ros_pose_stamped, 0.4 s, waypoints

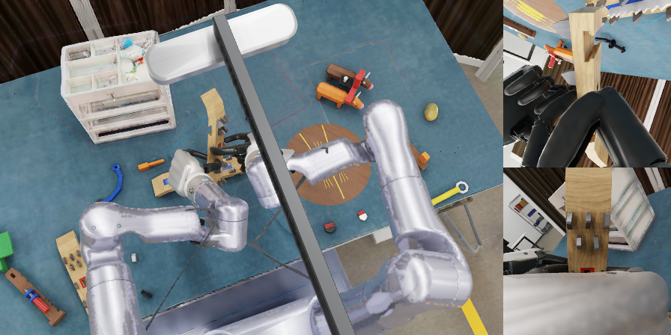R 436 -33 164, 63 74 -23, 48 -60 -64, 44, tips -16 93 120, -32 125 143, -31 74 86, -43 74 67, -58 71 57. L 416 -10 152, 42 -79 -44, 74 58 -34, 18, tips 18 97 113, 43 110 139, 34 77 77, 47 83 63, 62 81 51. Camera -24 59 1262, 33 -12 -94, -35 -94 0
right_pose: {position: {x: 0.4359, y: -0.0333, z: 0.1642}, orientation: {x: -0.781, y: -0.058, z: -0.438, w: 0.442}}
right_gripper: {position: 0.0441}
right_thumb: {thumb_x: -0.0156, thumb_y: 0.0933, thumb_z: 0.1199}
right_index: {index_x: -0.0321, index_y: 0.1249, index_z: 0.1435}
right_middle: {middle_x: -0.0312, middle_y: 0.0741, middle_z: 0.0861}
right_ring: {ring_x: -0.0426, ring_y: 0.0742, ring_z: 0.0671}
right_little: {little_x: -0.0584, little_y: 0.0712, little_z: 0.0571}
left_pose: {position: {x: 0.4158, y: -0.0101, z: 0.1516}, orientation: {x: 0.289, y: 0.798, z: -0.355, w: 0.392}}
left_gripper: {position: 0.0184}
left_thumb: {thumb_x: 0.0184, thumb_y: 0.0973, thumb_z: 0.1134}
left_index: {index_x: 0.0435, index_y: 0.1098, index_z: 0.1392}
left_middle: {middle_x: 0.0337, middle_y: 0.0769, middle_z: 0.0770}
left_ring: {ring_x: 0.0467, ring_y: 0.0835, ring_z: 0.0626}
left_little: {little_x: 0.0616, little_y: 0.0807, little_z: 0.0513}

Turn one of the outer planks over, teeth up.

right_pose: {position: {x: 0.4359, y: -0.0329, z: 0.1653}, orientation: {x: -0.779, y: -0.056, z: -0.438, w: 0.445}}
right_gripper: {position: 0.0000}
right_thumb: {thumb_x: -0.0157, thumb_y: 0.0931, thumb_z: 0.1202}
right_index: {index_x: -0.0321, index_y: 0.1255, index_z: 0.1436}
right_middle: {middle_x: -0.0312, middle_y: 0.0741, middle_z: 0.0860}
left_pose: {position: {x: 0.4170, y: -0.0106, z: 0.1509}, orientation: {x: 0.286, y: 0.799, z: -0.354, w: 0.394}}
left_gripper: {position: 0.0288}
left_thumb: {thumb_x: 0.0187, thumb_y: 0.0970, thumb_z: 0.1141}
left_index: {index_x: 0.0437, index_y: 0.1116, index_z: 0.1399}
